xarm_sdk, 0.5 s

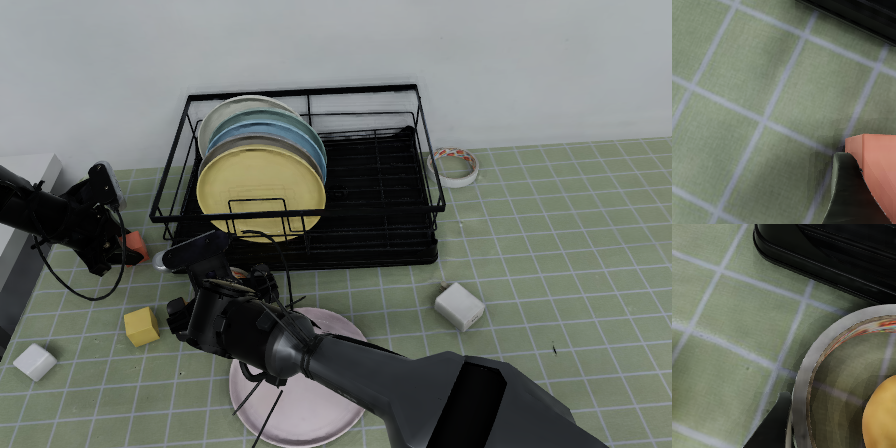R 400 206 16, 58 27 -77, 43 -90 1, 91. L 489 367 21, 26 -41 -88, -88 -47 -4, 32. Camera 25 23 599, 66 3 -75, 0 -100 -4
right.set_servo_cartesian([400.4, 205.7, 15.7, 179.1, -40.0, 26.3])
right.set_gripper_position(776)
left.set_servo_cartesian([489.3, 366.6, 21.1, -177.3, -28.7, -63.4])
left.set_gripper_position(274)

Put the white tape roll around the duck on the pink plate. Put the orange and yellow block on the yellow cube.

right.set_servo_cartesian([345.4, 168.6, 81.9, 179.6, -40.0, 23.9])
right.set_gripper_position(426)
left.set_servo_cartesian([390.9, 336.8, 75.7, -177.3, -28.3, -66.7])
left.set_gripper_position(0)
